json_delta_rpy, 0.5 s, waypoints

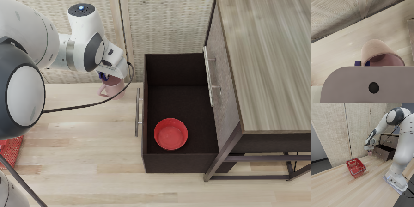R 539 -43 156, 2 1 -100, -37 -93 -1, 5. Camera 1 -250 868, 51 2 -86, 1 -100 -2

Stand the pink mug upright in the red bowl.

{"arm": {"position": {"x": -150.9, "y": -26.3, "z": 175.4}, "rotation": {"roll": -0.6, "pitch": 1.0, "yaw": -30.2}, "grip": 0.00}}
